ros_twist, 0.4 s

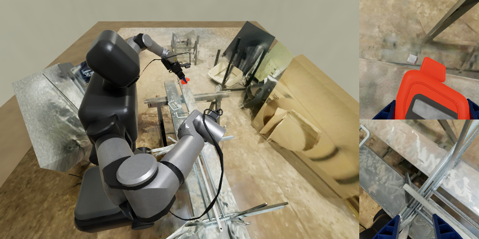R 372 -125 214, 22 53 -82, 64 -71 -29, 31. L 451 586 51, 49 10 -87, 21 -98 0, 65. Camera 181 -560 831, 13 65 -74, 98 -19 0

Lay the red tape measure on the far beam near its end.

right_twist: {linear: {x: 0.000, y: 0.000, z: 0.000}, angular: {x: 0.00, y: 0.00, z: 0.00}}
right_gripper: {position: 0.032}
left_twist: {linear: {x: 0.007, y: -0.004, z: -0.005}, angular: {x: -0.01, y: 0.00, z: 0.01}}
left_gripper: {position: 0.024}
